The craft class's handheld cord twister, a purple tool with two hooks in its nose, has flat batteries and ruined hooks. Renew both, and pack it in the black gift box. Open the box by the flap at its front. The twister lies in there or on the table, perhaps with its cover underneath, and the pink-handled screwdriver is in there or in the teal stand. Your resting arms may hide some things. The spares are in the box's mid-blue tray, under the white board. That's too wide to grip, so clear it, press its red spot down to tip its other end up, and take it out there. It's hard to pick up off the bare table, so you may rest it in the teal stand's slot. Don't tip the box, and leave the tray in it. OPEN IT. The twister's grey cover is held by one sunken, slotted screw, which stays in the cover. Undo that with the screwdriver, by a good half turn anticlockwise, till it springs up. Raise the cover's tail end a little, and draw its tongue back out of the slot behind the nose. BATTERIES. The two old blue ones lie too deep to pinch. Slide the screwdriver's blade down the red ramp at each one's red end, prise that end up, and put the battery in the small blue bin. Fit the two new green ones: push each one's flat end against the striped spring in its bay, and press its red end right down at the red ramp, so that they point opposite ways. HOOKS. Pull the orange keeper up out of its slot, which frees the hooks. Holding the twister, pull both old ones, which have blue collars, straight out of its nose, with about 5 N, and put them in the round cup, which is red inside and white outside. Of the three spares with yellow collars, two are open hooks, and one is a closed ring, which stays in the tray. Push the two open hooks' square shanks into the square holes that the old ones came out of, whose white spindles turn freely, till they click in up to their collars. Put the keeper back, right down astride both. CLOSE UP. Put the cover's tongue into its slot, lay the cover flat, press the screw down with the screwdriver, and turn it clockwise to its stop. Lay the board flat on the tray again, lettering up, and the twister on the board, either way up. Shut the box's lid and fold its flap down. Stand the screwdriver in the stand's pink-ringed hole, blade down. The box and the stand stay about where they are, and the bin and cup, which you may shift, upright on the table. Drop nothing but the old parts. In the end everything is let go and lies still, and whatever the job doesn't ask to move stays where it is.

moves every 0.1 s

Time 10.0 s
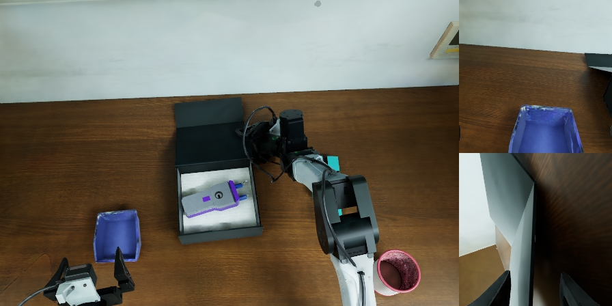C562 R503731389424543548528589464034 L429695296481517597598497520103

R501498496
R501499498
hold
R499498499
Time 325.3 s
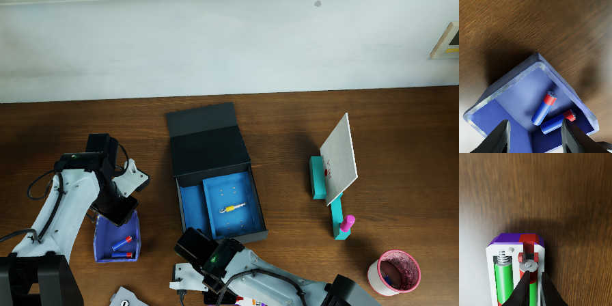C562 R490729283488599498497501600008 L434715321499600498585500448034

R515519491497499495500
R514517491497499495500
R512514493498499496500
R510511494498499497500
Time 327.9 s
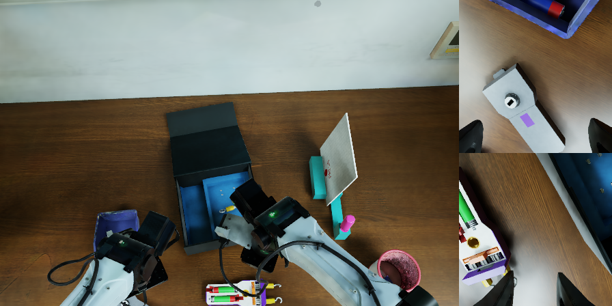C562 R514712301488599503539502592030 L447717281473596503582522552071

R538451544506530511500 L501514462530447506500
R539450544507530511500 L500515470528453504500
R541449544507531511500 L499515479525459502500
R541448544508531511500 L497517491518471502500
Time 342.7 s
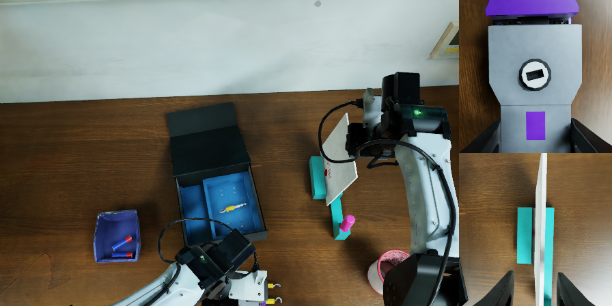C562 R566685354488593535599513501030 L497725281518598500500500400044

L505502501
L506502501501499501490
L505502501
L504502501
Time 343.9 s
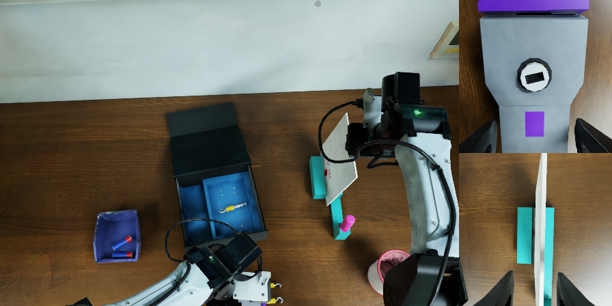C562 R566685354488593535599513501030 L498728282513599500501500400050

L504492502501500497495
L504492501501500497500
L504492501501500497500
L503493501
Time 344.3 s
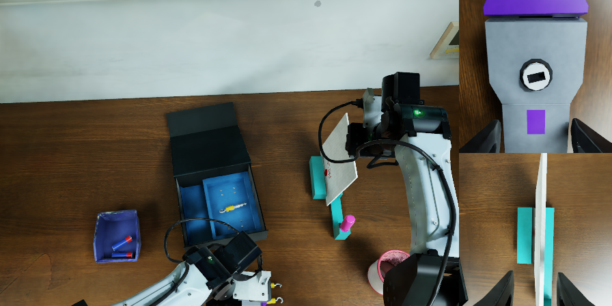C562 R566685354488593535599513501030 L498727282515599501502501400047

L503496501
L502498500
L502499500499500499525
L502499500499500499525
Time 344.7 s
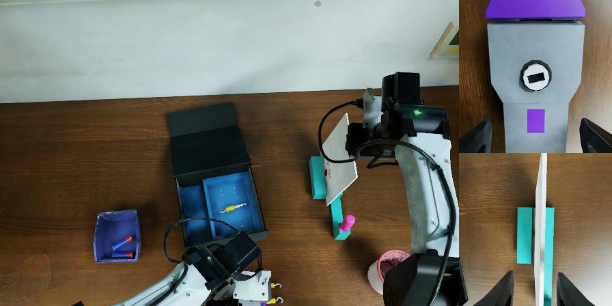C562 R566685354488593535599513501030 L499726282516599501501501400065

L501499501500500499513
hold
hold
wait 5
L497505500500500498500
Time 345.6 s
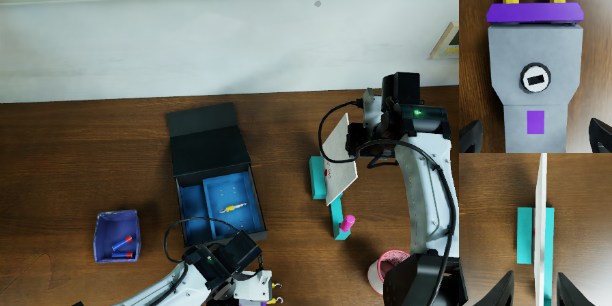C562 R566685354488593535599513501030 L499726282517599501501501400072

L495509500500500497500
L491513497499500497500
L488514493497501500500
L488514493497501501500
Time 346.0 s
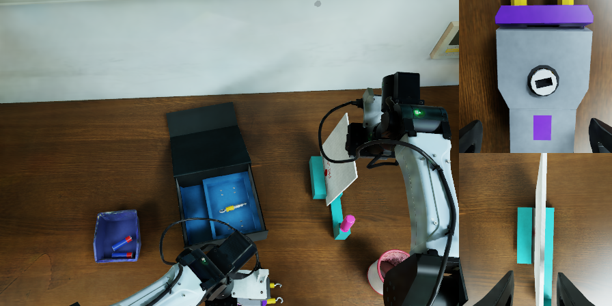C562 R566685354488593535599513501030 L499727283521598503502502400072

L490513495498501500500
L489515495498501499500
L488515494
L488513494497501499500
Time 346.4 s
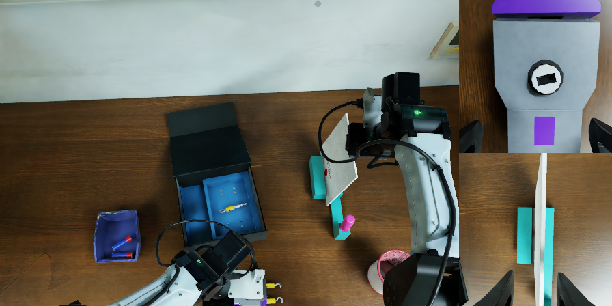C562 R566685354488593535599513501030 L498730283524597503503502400072

L490510494
L492508494
L493507494
L493507494
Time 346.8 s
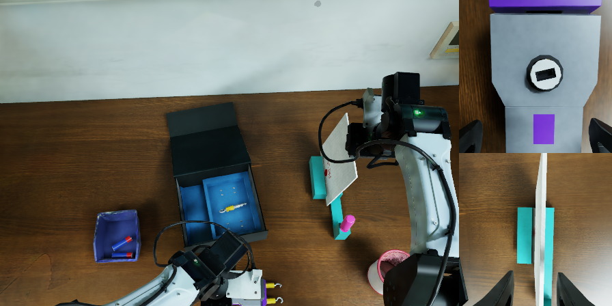C562 R566685354488593535599513501030 L498731283525597502502501400072

L493507494
L493507495
L494506496
L496504498
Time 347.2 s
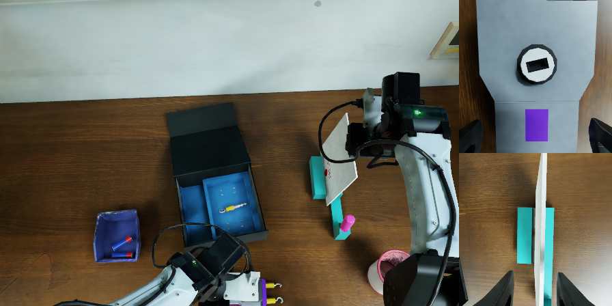C562 R566685354488593535599513501030 L496732282524597500502500400072

L498502499
hold
hold
hold
L500501500500500501470
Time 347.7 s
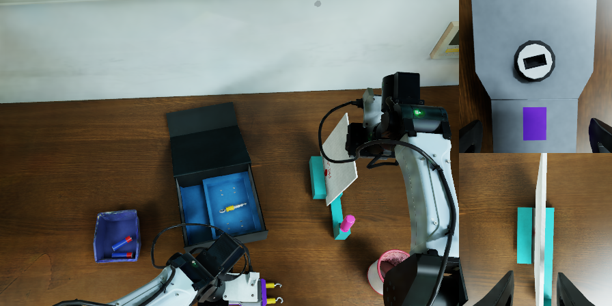C562 R566685354488593535599513501030 L496732282524597500502500400072

L500501500500500501470
L500500500500500501485
hold
hold
hold
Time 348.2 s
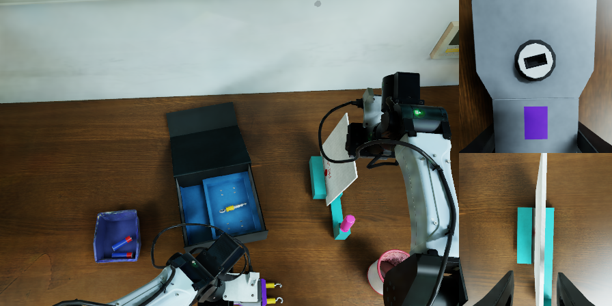C562 R566685354488593535599513501030 L496732282524597500502500400044

L500500500500500500529
L500500500500500500529
L500500500500500500514
hold
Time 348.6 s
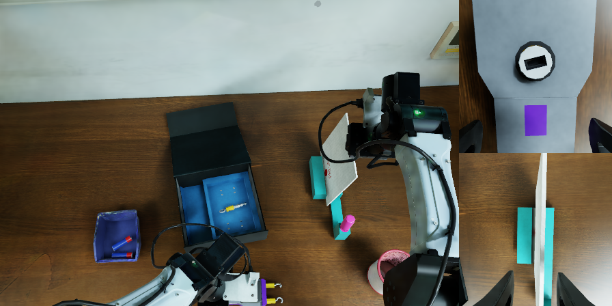C562 R566685354488593535599513501030 L496732282524597500502500400072

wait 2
L503497504501500499500
L507494507502500498500
L507487507
L507480507
L505480505
L504482504503500498500
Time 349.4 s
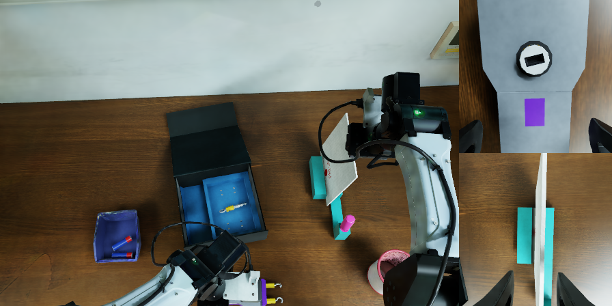C562 R566685354488593535599513501030 L496730281523597499501499400072

L502485502502500499500
L501487502
L503488505
L505489506503499498500
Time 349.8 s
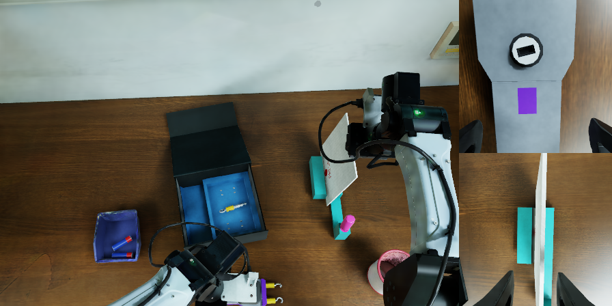C562 R566685354488593535599513501030 L495728280522598498501498400072

L505491506502499498500
L505491507503499498500
L505491507503499498500
L505491507503499498500
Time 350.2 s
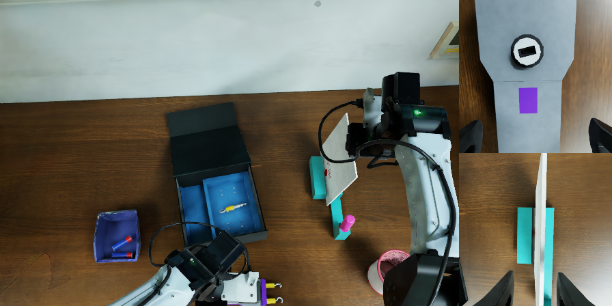C562 R566685354488593535599513501030 L495727281522597499501498400072

L504492506502499498500
L502495504
L501498501
hold
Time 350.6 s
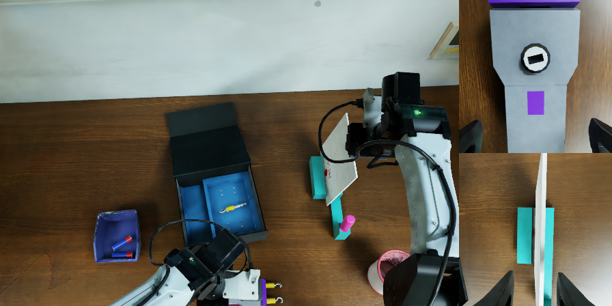C562 R566685354488593535599513501030 L496726282524597500502500400072

hold
R501505502 L500488501
R502509503500501501500 L500479501
R502512503 L502474503
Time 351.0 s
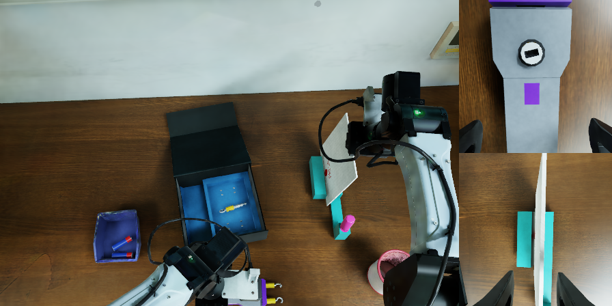C562 R566685355488592537599512502030 L495722281523597499502499400072

R502516501497501502500 L503477503
R502518498496502502500 L502483501
R502518498496502502500 L501490500
R501521499496501502500 L501495501
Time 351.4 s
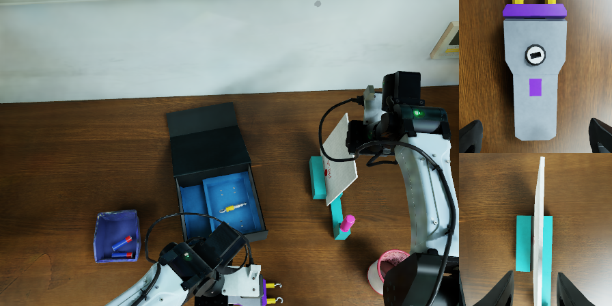C562 R566685356488591539599512501030 L496716282524597500502500400072

R501523499495501503500
R500525500495501503500
R500527500495501503500
R499530500494501504500
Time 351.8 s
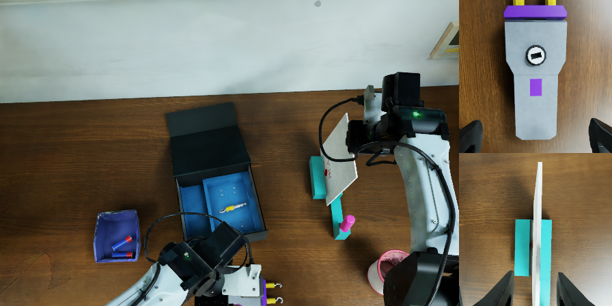C562 R567686357488591540599512501030 L496716282524597500502500400072

R498530499494501504500
R498528499494501504500
R498526497493501504500
R498525497493501504500
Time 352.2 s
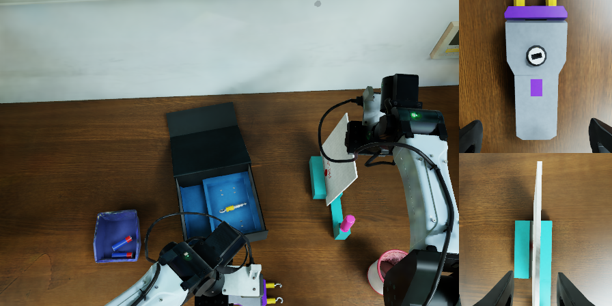C562 R567687358488591540599513501030 L496716282524597501502500400072

R499524497493501503500
R499524497494501503500
R499523497494501503500
R499520497494501503500
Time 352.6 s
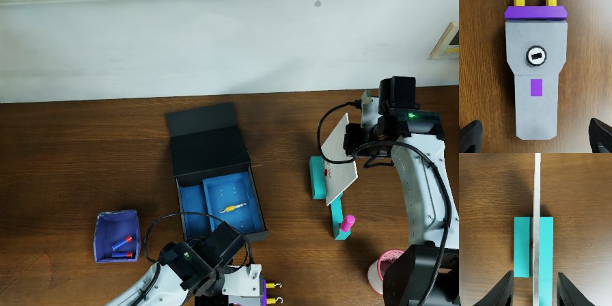C562 R567691357487592537599514500030 L496716282524597501502500400072

R499512498497500502500
R499504498
hold
R500497500
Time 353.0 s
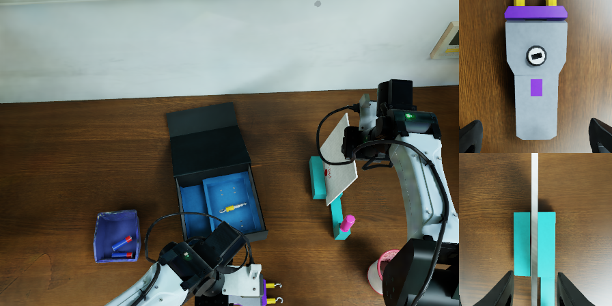C562 R566694357486593534599516500030 L496716282524597501502500400072

R500497500
R500497500
R500497500
R500497501
R500497500
R500497500
R500498500
R500498500
R500498500500500500470
R500497500500500500470
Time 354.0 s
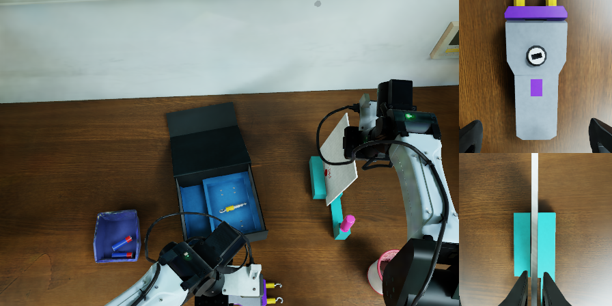C562 R566694357485593535599516500007 L496716282524597501502500400072

R500497500500500500491
R500498500
R501498500
R500498500
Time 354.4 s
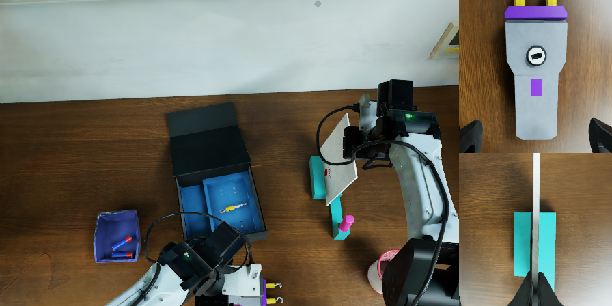C562 R566694357485593535599516500003 L496716282524597501502500400072

R501493503502500500498
R501489506503500499498
R503474505503500499498
R505461505503500499498
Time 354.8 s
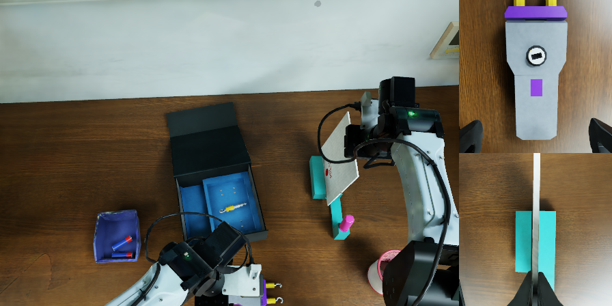C562 R566689356486593535599516500003 L496716282524597501502500400072

R506456506504500500498
R505462505503499501498
R494479497500496507498
R483493490498493513498
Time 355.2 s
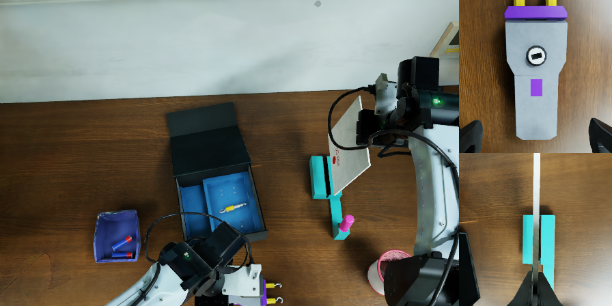C562 R567675355483591537598518500003 L496716282524597500502500400072

R472500483496490519498
R464498477497488522498
R460495472497487525498
R457488469499487526498
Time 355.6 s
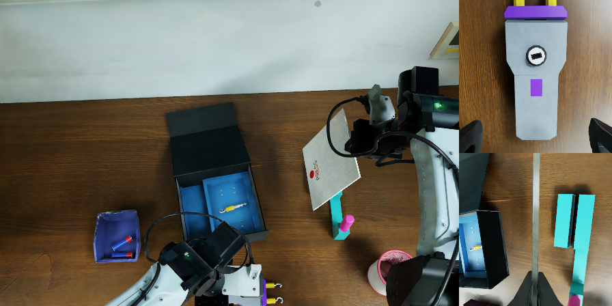C562 R558677348461588528592539506003 L496716282524597500502500400072

R455484471501490524498
R453486472500492522498
R462488480500495517498
R459492485498499513498
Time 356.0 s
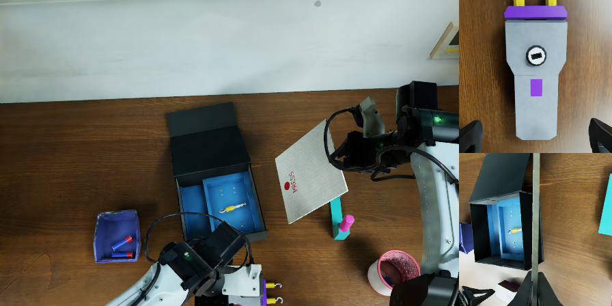C562 R548674340444579525583555510003 L496716282524597500502500400072

R454496487495503510498
R449498484493505509498
R450499483491508508498
R452500482490511508498
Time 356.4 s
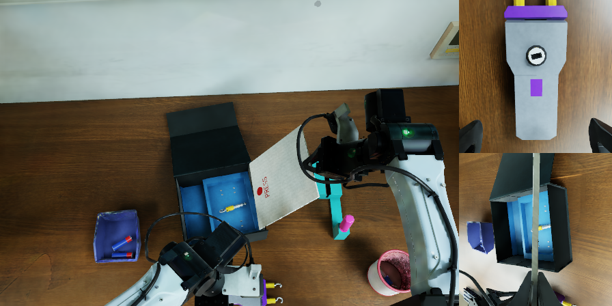C562 R534674336440576523579561505003 L496716282524597500502500400072

R455501484489512507498
R467502486490510505498
R474503489490510503498
R478504491492509502498
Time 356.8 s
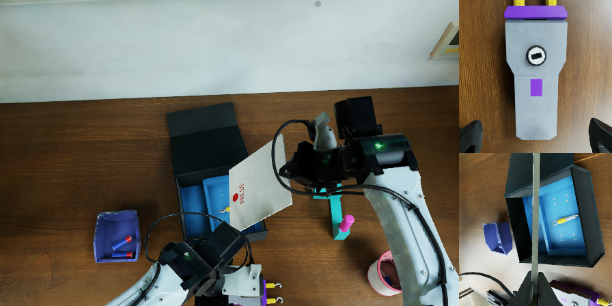C562 R524674333438575522576565494003 L496716282524597500502500400072

R478504492494508501498
R481503492495506501498
R485502493496506501498
R487502494497505500498
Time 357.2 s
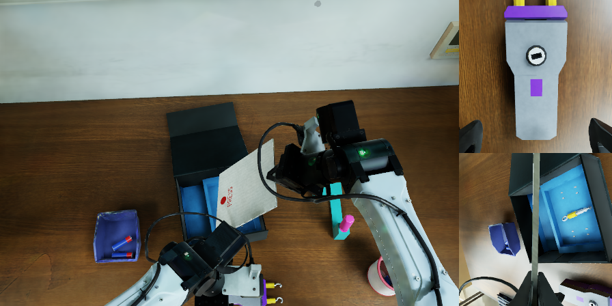C562 R517675331438575522574565485003 L496716282524597500502500400072

R488502494497504500498
R489502495498503500498
R489502495498503500498
R489502495
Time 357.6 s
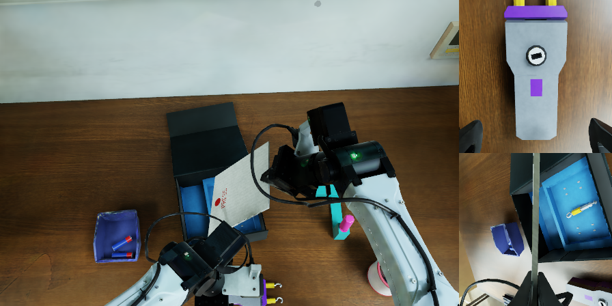C562 R514675330438576521573565481003 L496716282524597500502500400072

R491501495
R495501496
R497501497
R497501497
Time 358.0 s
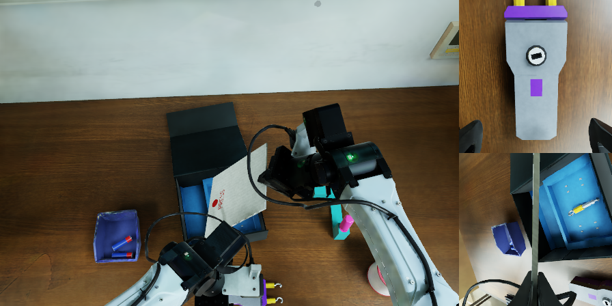C562 R513675330439576521573565479003 L496716282524597500502500400072

R497500497
R497500497
R498500498
hold
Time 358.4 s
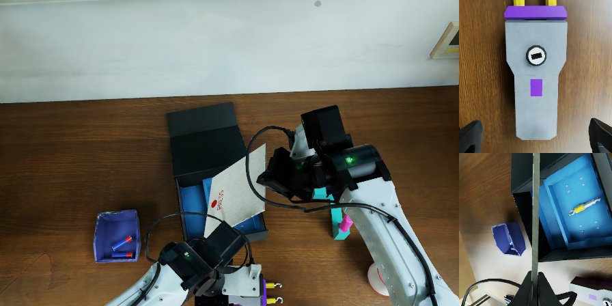C562 R513675329439576522573565480003 L496716282524597500502500400072

hold
hold
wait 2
R497509499500500501498 L482491510500492500494
R495519498499500502498 L463481521500484500494
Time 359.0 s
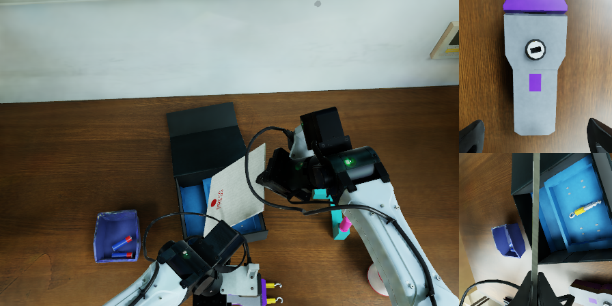C562 R512677329439575523573565481003 L492716282522598499506497400068

R494527495498500503498 L450473531502478499500
R494528495497500503498 L449466536505476497500
R493527494497500504498 L448476537505476498500
R491524494497499505498 L446488536504475498500
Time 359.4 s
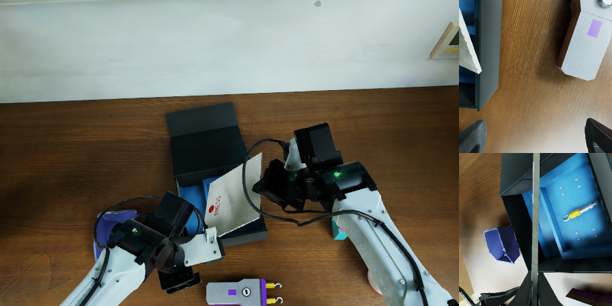C562 R511687329438575523572567480003 L474709294521597506535498406067

R493515493497499504498 L444503533503476499500
R495506494497499503498 L445512531502477500500
R496499497499499503498 L445520529501477500500
R497497498 L444529525498477500500
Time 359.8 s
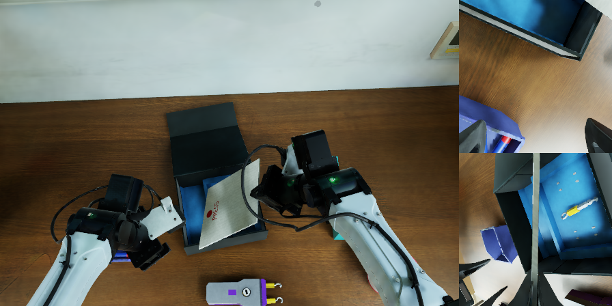C562 R510690328437574522571567479003 L457710305520597516558502419067

R497497498 L463524511497485500500
R497497498 L483517498497493500500
R498498499 L497510493
R499498499 L500508493
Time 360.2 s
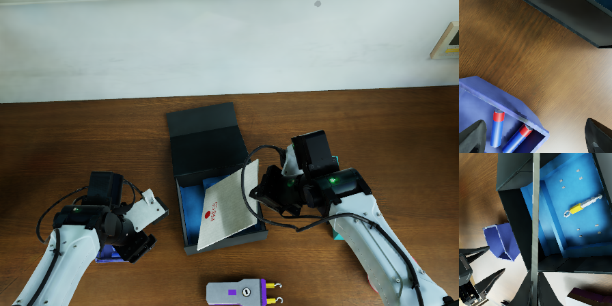C562 R509690327435573521570568479003 L448714309518597518568501427067

L500507493
L499507493
L500505495
L500502497
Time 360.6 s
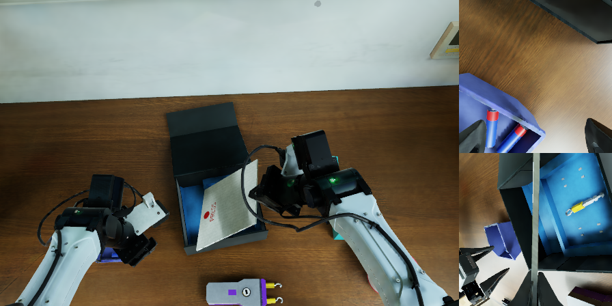C562 R509689327435573521570569479003 L448716308518597516568500427067

hold
hold
hold
hold
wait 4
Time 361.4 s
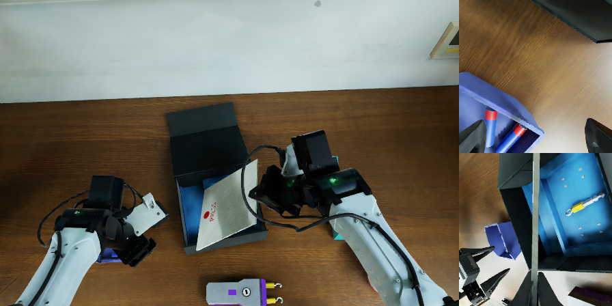C562 R509689327435573521570569479003 L448716307518597516568500427067

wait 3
R498501506
R497501512
R496502518
R494503522
R495508518
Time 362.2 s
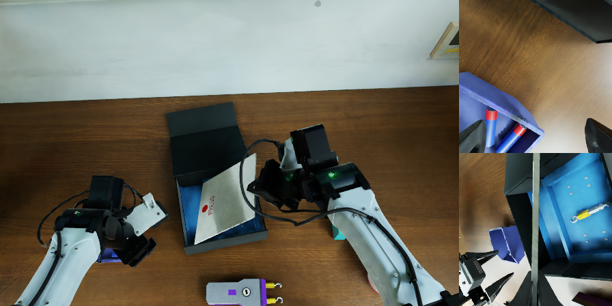C562 R508688330434572522569569480003 L448716307518597516568500427067

R495512513
R495512511
R495512511
R495514510499500500498
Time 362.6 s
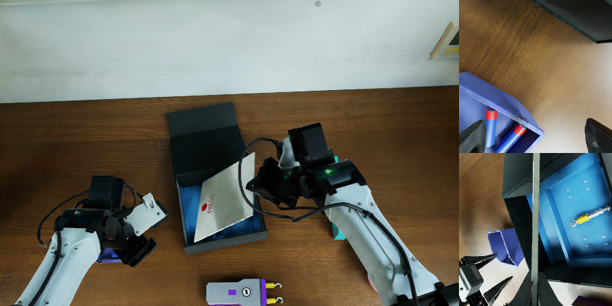C562 R508690332434572522569569480003 L448716307518597516568500427067

R495515508
R494518506497500501498
R495520504496500500498
R495521501495500500498
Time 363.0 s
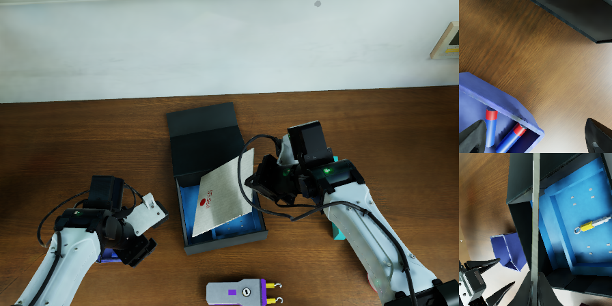C562 R507689334434571524568571481003 L448716307518597516568500427067

R496520499495499500498
R496519499495499500498
R496519499495499499498
R497519499496499499498
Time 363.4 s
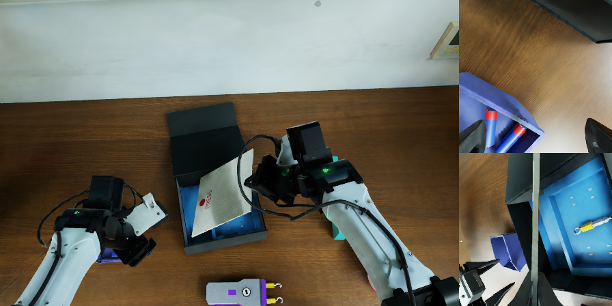C562 R507691334434571523568570480003 L448716307518597516568500427067

R497516498496499499498
R498509498
R499502500
hold
